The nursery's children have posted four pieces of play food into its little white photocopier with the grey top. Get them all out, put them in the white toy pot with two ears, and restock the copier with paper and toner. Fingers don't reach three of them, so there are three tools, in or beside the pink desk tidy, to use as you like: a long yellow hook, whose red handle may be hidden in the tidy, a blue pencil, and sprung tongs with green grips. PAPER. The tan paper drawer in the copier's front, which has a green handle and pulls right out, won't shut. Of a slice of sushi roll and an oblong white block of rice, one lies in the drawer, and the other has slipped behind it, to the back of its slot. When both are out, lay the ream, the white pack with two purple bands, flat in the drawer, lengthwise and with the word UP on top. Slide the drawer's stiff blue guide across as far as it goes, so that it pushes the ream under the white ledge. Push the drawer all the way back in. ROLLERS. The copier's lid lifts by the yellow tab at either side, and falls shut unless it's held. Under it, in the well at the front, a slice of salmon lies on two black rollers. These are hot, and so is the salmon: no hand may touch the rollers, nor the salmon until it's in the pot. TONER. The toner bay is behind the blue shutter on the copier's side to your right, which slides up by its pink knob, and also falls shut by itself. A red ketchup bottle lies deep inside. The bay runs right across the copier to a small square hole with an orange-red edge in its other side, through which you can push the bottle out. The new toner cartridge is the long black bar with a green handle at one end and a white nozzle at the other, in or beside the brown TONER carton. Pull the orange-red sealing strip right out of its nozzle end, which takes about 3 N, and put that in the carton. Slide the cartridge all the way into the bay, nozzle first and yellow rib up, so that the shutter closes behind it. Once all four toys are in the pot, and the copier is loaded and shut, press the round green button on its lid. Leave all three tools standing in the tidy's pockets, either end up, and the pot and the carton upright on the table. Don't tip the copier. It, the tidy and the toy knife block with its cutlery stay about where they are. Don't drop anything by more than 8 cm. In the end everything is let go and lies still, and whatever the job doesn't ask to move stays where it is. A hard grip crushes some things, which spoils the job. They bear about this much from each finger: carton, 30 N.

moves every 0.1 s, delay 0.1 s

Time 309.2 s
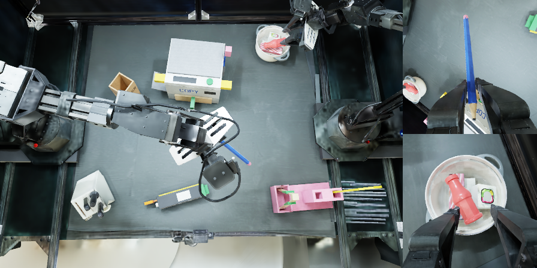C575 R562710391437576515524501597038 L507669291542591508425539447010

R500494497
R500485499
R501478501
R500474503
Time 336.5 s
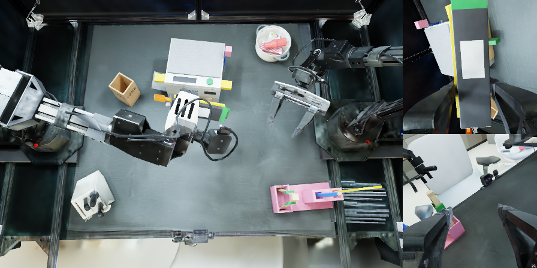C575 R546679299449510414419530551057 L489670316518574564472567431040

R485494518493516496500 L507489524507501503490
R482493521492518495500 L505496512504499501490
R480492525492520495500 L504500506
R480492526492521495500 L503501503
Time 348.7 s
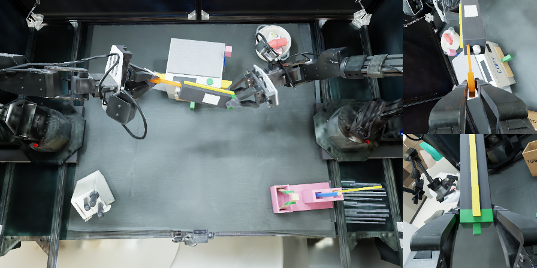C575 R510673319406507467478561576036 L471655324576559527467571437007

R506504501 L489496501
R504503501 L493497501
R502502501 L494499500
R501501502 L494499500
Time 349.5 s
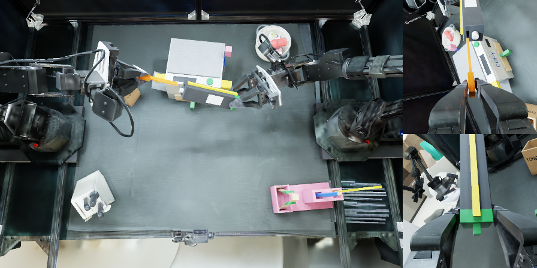C575 R511674320406507467478561576036 L465653325576559527468571437007

L496499500
hold
hold
hold
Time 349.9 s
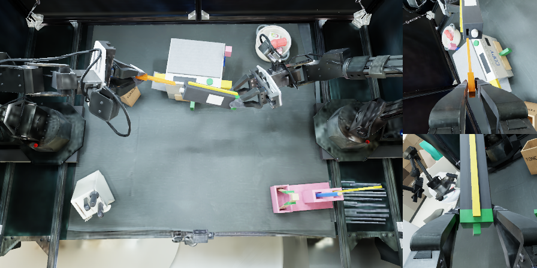C575 R512674320406507468478561576036 L464653325576559527468571437007

hold
R513502508504503497490 L495505503502502506493
R525504515508505495490 L491508506503504510493
R531505521510507494490 L490509508503504512493
R534506522511507493490 L490508511503502512493
R535507521511507492490 L490507511503502512493
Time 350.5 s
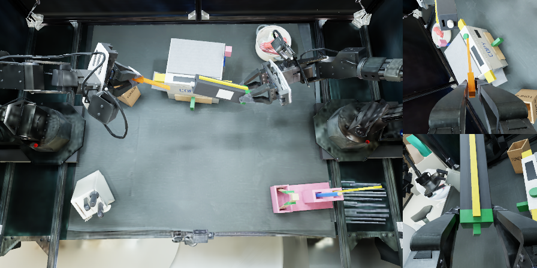C575 R520674325405514474485553583036 L460657325569567526455568443007

R534507521510507492490 L491507510503503512493
R534507521510507493490 L491506510503503512493
R535508521510508492490 L491507510503503512493
R534507521510508493490 L491506510503502512493
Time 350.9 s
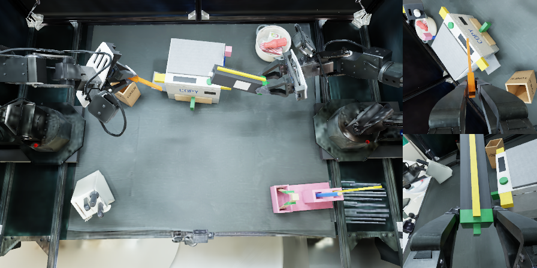C575 R532676333404525485496541591036 L456661328559577526441562449007

R534508521510507493490 L491507511503502512493
R535508522509507492490 L491507511503503512493
R534508522509507492490 L491506511503503512493
R534509521509507493490 L490507510504503513493
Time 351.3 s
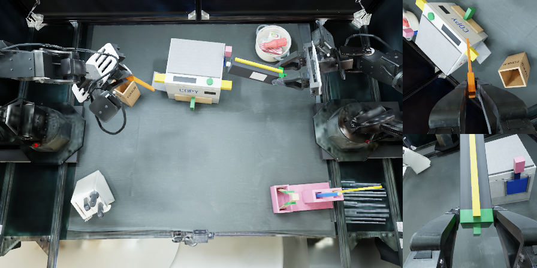C575 R544677341406533498507526596036 L452665331546584527429553455007

R534510522509508493490 L489508511504503514493
R530509520508507494490 L491507510504503512493
R522518520507506494490 L489507513504503513493
R516527521506506495490 L486509514505504516493
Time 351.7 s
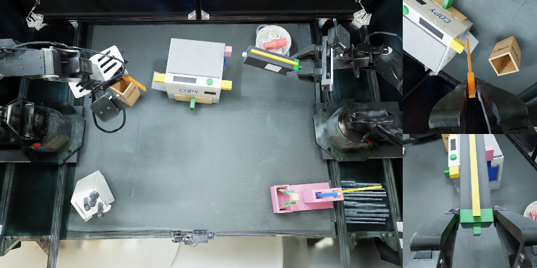C575 R556680349409540511517511598036 L447669334533590528418542461007

R503535518503505496490 L486510514505504517493
R493538515500505498490 L487509513505503515493
R487536511499503499490 L490507512505503512493
R484537507 L489508512505503513493
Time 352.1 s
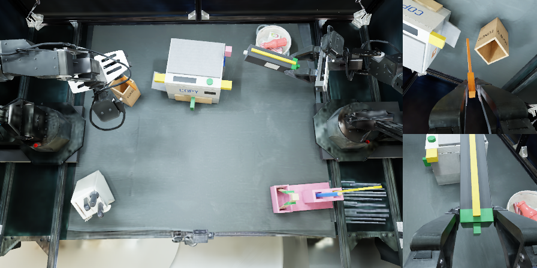C575 R557691355411542519521501598036 L442674337516593532409527469007

R484537506497502500490 L488510512505504514493
R486533504496502500490 L488509510504503513493
R488528503496502500490 L487510511504503513493
R491524501496502500490 L487511511504503514493
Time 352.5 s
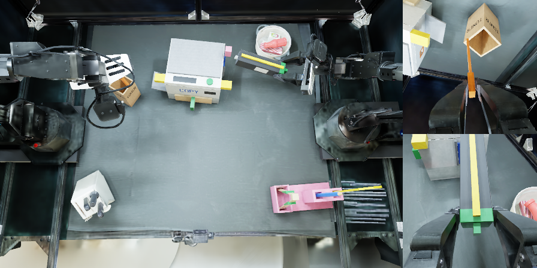C575 R552701357412542520522499598036 L438676340504593537404514475007

R492521499496501500490 L487511510503502513493
R493516498496501500490 L488508509503501510493
R494513497497500500490 L492504506502500506493
R495512497 L494503504501499503493
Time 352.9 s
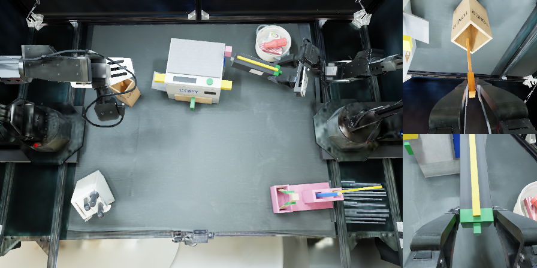C575 R549707358412543522524500597036 L435679342494591540402503479007

R495510497 L497502503
R495509497 L497502502
R496508497 L497501502
R496508497 L497501502
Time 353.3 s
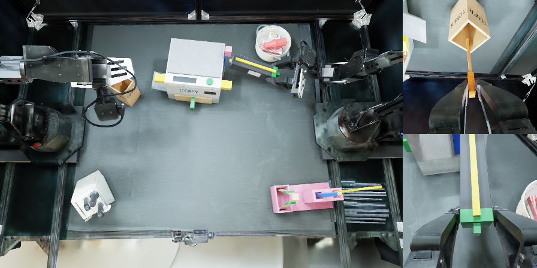C575 R548710358412543522524500597036 L435679343493591541402502479007

R496508497 L498501502
R496507497 L498501502
R496505497
R497502497
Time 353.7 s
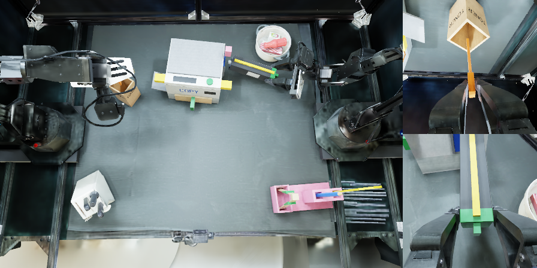C575 R548712358412543522524501597036 L434680343492591541402501478007

R497502497
R498502497
R498502497
R498502498
R498501499
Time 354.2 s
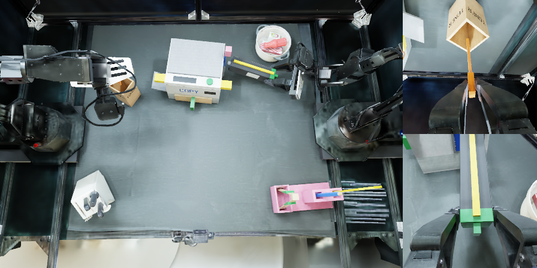C575 R548712358412543521524501597036 L434680343492591541402501478007

hold
hold
hold
hold
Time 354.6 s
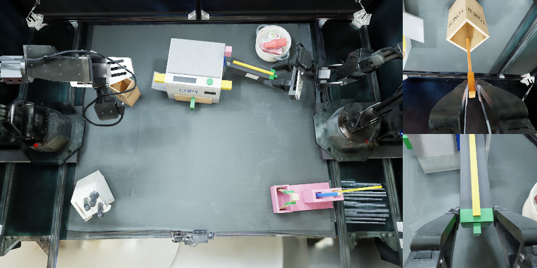C575 R547712357412543520523502597036 L434680343492591541402501478007

L500507501
L499514503500499500493
L499521502
L500524501
L501525500
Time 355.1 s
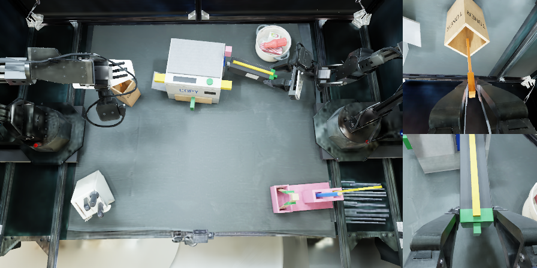C575 R547712358412543520523502597036 L433685344491591540402500478007

L501524500
L501524500
L500524500
L500525501
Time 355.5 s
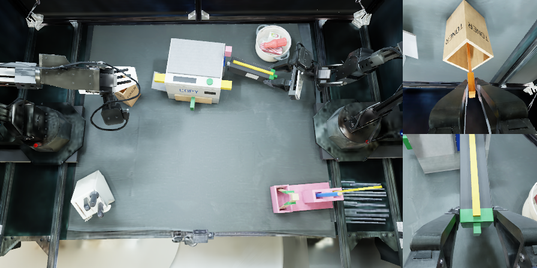C575 R547712358412543520523502597036 L433693344491591540402500478007

L500525500
L500517500
L500508500
L501502500500499500517
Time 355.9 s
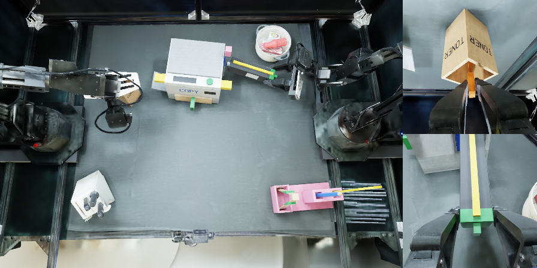C575 R547712358412543520523502597036 L434700344491591540402500478007

L500501500500499500517
L500501500500499500513
hold
hold
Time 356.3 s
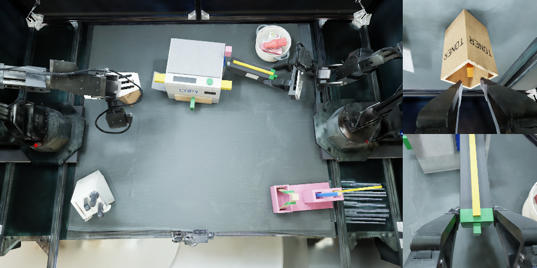C575 R547712358412543520523502597036 L433700344491591540403500478023

hold
hold
L501480500
L501460500
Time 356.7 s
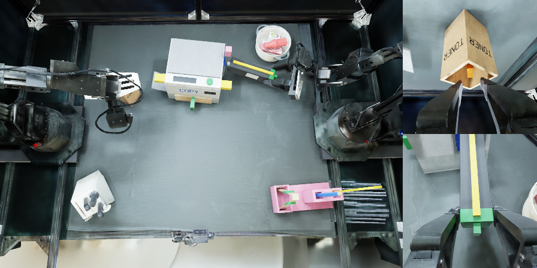C575 R547712358412543520523502597036 L433700344490591540403500477023

L515463503496495494500
L529477505492490490500
L537489507490487488500
L539492508489486487500
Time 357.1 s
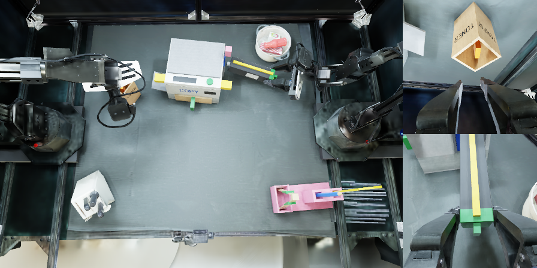C575 R547712358412543520523502597036 L438691345492594534405503469023

L541492507489486486505
L541492508489486486505
L541491507489486486500
L541491507489485486500
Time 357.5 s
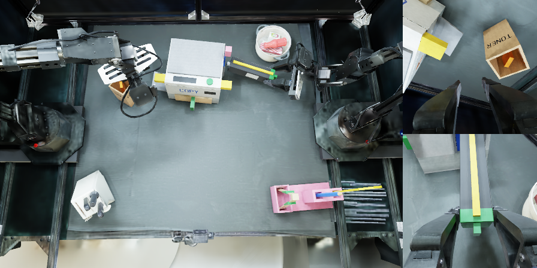C575 R547712358412543520523502597036 L450690348501598521413511452027

L541490507489485486500
L542489507489486485500
L542489508489486485500
L542489507489486485500
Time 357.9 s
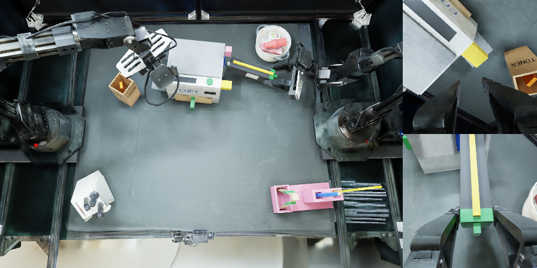C575 R547712358412543520523502597036 L463690351512599509425515435027

L542488507489485485506
L542487507489485485506
L543486508490486485500
L542485508490486485500
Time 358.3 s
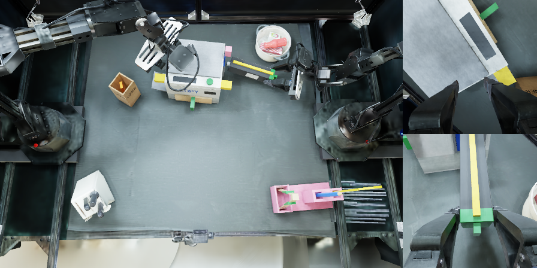C575 R547712358412543520523502597036 L476689354526597500441516420033

L542485508489485485500
L542484508489485484500
L543484509490485484500
L542483509490486485500
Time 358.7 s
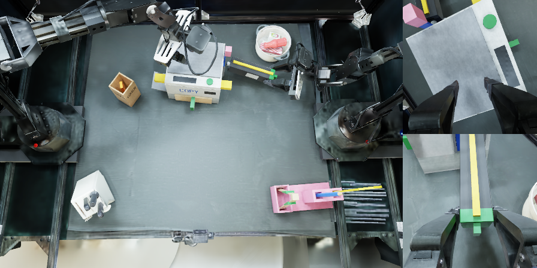C575 R547712358412543520523502597036 L489688357540591494460512409033

L530483505494491488500
L526483505495492489505
L527483506494491489505
L527482506494491489500
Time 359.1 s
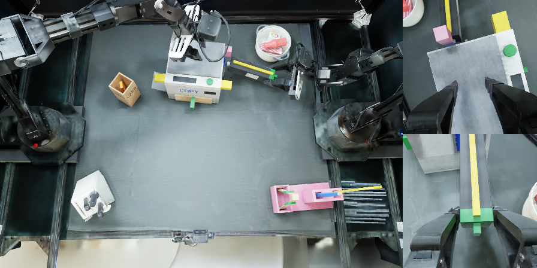C575 R547712358412543520523502597036 L499687359550586492473507404036

L520484504497494491500
L517483503498495492500
L517483502497495492500
L517483502497496492500
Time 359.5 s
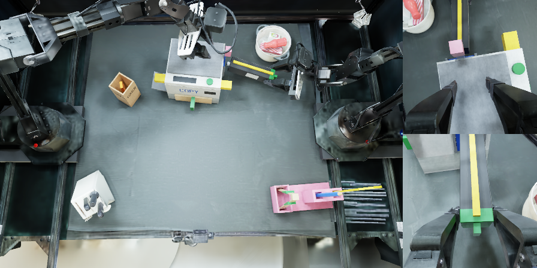C575 R547712358412543520523502597036 L505687361556582491481503402037

L516482503498496492500
L514482503499496493500
L513483503499496493500
L514482503499497493500
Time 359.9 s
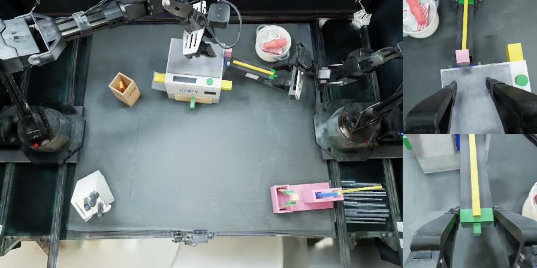C575 R547712358412543520523502597036 L508686361560580491486500401037

L513482502499497494500
L509483501500498495500
L507482500501499495500
L506482500501500495500
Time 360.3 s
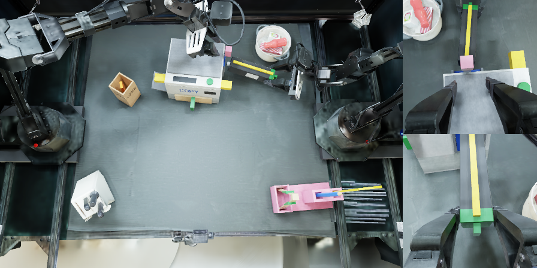C575 R547712358412543520523502597036 L510686362562578492489498401037

L506483499501500495500
L505483500501500495500
L504484501501500496500
L502487500
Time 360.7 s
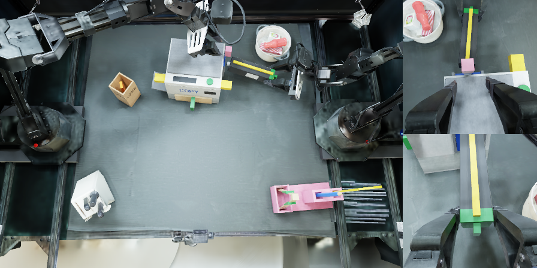C575 R547712358412543520523502597036 L511685362563577492490498401037

L501489499
L500493499
L500496500
hold
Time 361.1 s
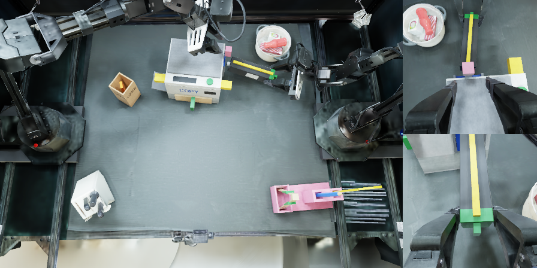C575 R547712358412543520523502597036 L512682362565576492489499401037

hold
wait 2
L505507500
L510512499
L510513499
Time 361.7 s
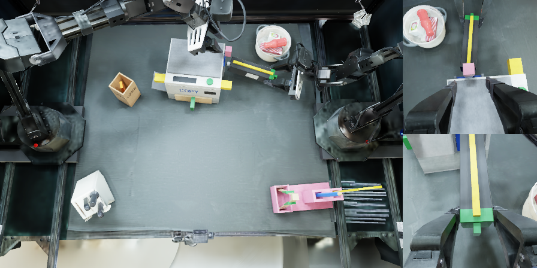C575 R547712358412543520523502597036 L512682363566575493490499401037

L509517498
L510519495
L509517494
L508516493
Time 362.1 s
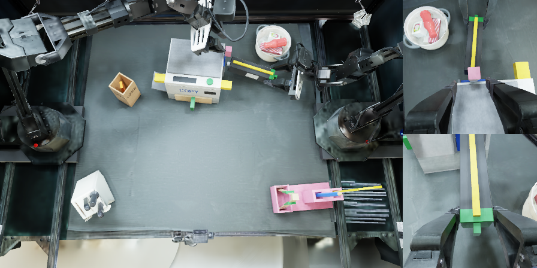C575 R547712358412543520523502597036 L515684364566575494490500400037

L508516493
L509516494
L509516493
L509515493
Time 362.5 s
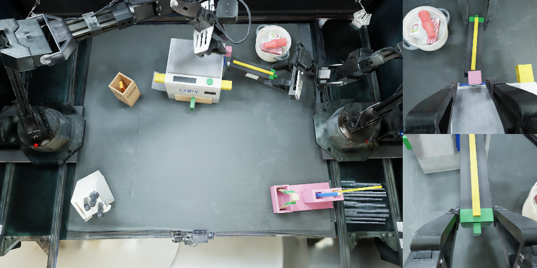C575 R547712358412543520523502597036 L516686364566575494490500400037

L509515494
L507513493
L504511494
L503510494
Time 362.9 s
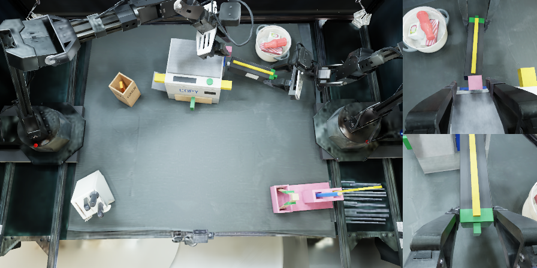C575 R547712358412543520523502597036 L518688363566575493490500400037

L503510494
L503511494
L503510494
L502508495
L501504497
